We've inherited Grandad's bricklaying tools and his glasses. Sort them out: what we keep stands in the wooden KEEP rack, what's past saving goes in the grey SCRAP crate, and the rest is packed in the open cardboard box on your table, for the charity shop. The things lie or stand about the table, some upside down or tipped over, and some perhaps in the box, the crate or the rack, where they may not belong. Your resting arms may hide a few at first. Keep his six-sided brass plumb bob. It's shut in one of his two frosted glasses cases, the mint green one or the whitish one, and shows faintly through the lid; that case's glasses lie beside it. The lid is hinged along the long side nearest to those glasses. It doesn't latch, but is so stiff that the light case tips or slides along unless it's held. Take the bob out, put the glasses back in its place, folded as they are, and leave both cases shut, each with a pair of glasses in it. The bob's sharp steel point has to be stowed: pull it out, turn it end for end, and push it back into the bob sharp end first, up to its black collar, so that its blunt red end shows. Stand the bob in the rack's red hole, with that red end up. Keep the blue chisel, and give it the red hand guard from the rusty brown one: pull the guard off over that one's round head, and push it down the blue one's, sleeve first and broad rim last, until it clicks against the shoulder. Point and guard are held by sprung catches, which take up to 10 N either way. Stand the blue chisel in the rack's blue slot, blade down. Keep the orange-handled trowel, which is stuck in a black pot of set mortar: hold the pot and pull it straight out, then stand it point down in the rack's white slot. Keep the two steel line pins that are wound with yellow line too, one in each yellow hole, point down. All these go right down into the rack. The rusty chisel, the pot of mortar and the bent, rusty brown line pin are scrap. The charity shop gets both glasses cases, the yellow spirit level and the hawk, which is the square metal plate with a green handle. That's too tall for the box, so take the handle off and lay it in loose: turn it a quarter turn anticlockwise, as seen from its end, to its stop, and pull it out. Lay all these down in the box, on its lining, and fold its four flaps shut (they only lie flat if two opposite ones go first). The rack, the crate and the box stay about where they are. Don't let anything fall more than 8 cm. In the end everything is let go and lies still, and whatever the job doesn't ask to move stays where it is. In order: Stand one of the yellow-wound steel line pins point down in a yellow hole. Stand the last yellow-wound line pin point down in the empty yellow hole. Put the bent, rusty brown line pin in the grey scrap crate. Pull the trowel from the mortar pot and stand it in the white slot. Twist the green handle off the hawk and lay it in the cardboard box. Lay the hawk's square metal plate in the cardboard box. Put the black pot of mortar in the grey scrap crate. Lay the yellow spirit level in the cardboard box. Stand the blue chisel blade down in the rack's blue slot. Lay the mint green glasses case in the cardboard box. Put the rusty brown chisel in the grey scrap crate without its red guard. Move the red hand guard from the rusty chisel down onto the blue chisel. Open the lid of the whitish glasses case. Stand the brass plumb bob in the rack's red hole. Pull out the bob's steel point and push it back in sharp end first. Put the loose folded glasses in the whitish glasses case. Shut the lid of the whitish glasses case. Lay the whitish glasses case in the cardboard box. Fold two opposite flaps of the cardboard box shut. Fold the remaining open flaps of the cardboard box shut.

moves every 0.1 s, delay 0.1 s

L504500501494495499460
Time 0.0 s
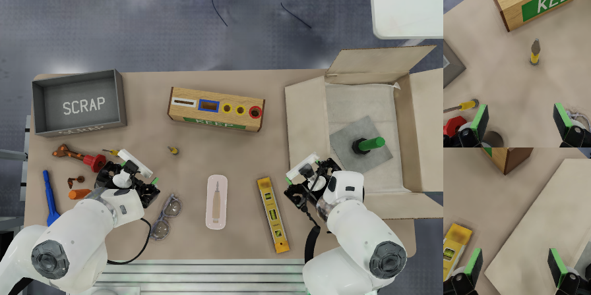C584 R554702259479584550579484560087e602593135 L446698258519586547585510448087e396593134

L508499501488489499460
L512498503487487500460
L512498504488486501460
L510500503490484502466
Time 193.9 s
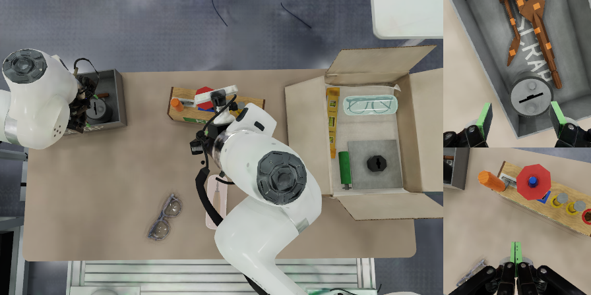C584 R493670276466589531593526527000e588599165 L407704299486599500524503597079e395606185

R503502478497501504500 L514498489500507499500
R503504472495502506500 L520500486499510499500
R506501462494501508500 L531497479499512499500
R505499475497501505500 L517496487500507499500
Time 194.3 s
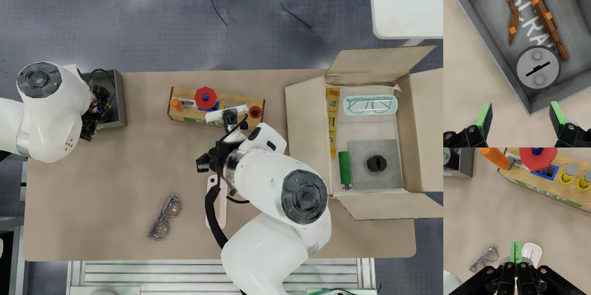C584 R494670265460588526591535523000e590596155 L416703293487599501537504593079e398603180

R503502478496501505500 L514499489500506499500
R504504473494501506500 L521502486499510499500
R506502461494501507500 L531499480499512499500
R504498475497501504500 L516497488500507500500
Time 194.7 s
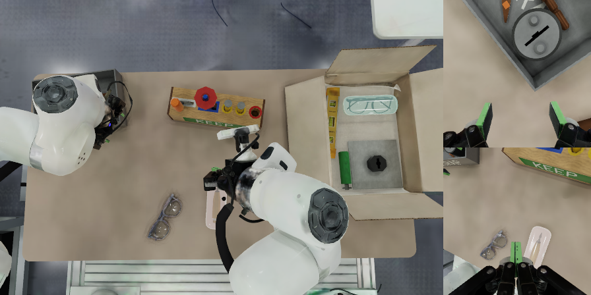C584 R496671253453586520588544518000e591594145 L425702287489599502549504587079e400600176

R503502478496501504500 L514499489500507499500
R504506474494501506500 L521501486499511499500
R506505462494501508500 L531500479499512499500
R508507462494502508500 L528498479499512499500
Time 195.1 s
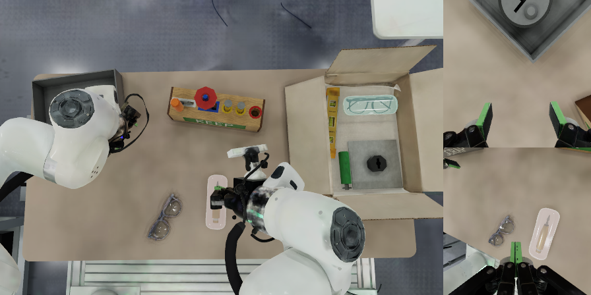C584 R498671240445582515584554511000e593594133 L435702280490599503563504578079e403598171

R509515466494501507500 L526500480499512499500
R510519471494501507500 L527501481499512499500
R510523476494502508500 L529500481499512499500
R511527482494501508500e511500498 L527499481499512498500
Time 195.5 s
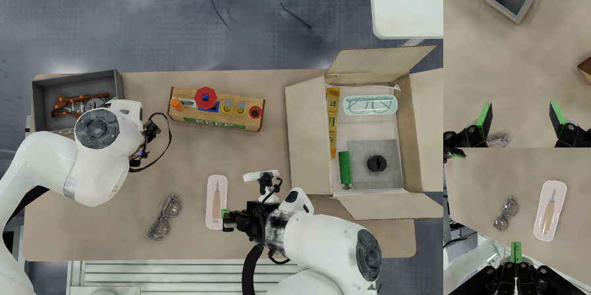C584 R501677229438578509578562504000e596594125 L446702273492600503575504566079e405597167

R512532487494501507500e509498507 L526500481499512499500
R510532494495501506500 L527500480499512499500
R509532497497501504500 L529500481499511499500
R510534501498501503500 L527500481500511499500
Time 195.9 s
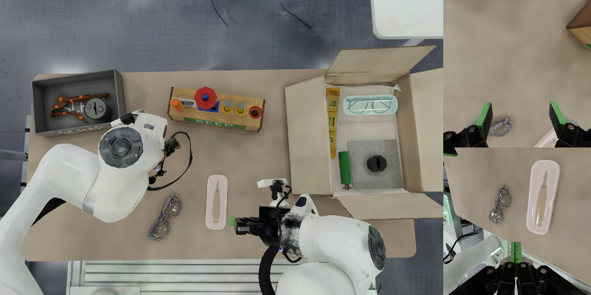C584 R506690224431572504572569497000e598594127 L458702265494600502586504552079e408596163

R508535501 L527501481500512499500
R508535502 L528502480499512499500
R507534502 L527502481499512499500
R502534503 L528503481499512499500
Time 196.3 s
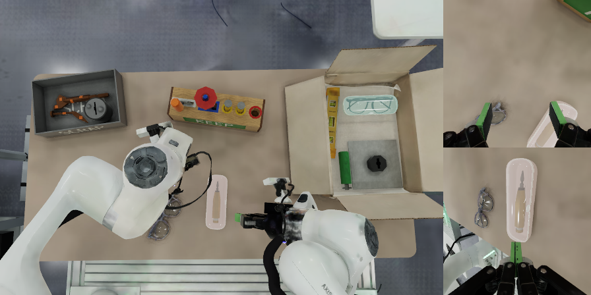C584 R511706225430571504571570496000e596594137 L471702256496600502594503533079e410596161

R497535502 L529504481499512499500
R494535502 L528503481499512499500
R496519502 L528504482499512499500
R498504502 L527505483499512498500
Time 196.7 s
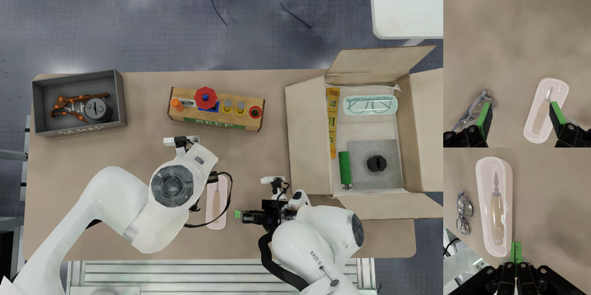C584 R510719226430571504571570496000e593594147 L481704248498600502598502518079e411596160

R499496500 L524505485499510499500
R500499498 L516504490499507499500
R500501498 L512506493499506500500
L511508495499505500500
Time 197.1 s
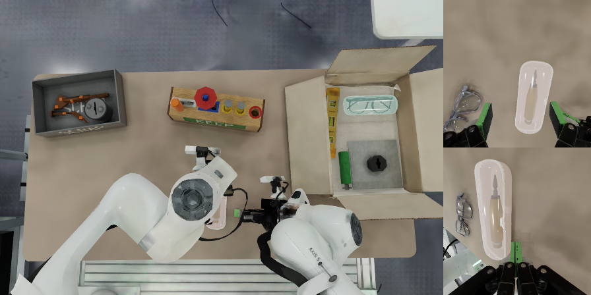C584 R510719226430571504571571496000e592595148 L490706242499600501600501504079e413596161

L511509495500504500500
L509506496500503499500
L506504497500502500500
L506505497500502500500
